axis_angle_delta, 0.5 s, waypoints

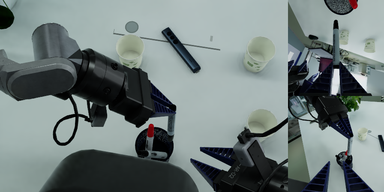R 269 -127 278, 36 84 -41, 84 -48 -25, 32. L 360 -56 257, 2 -72 -70, 92 28 -26, 16. Camera 52 -55 1140, 35 6 -94, 17 -99 0

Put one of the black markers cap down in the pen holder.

right gripper: 3.2
left position: -0.4 -1.4 0.1; rotation: 0.70 -0.61 -0.37 13.6; gripper: 0.0
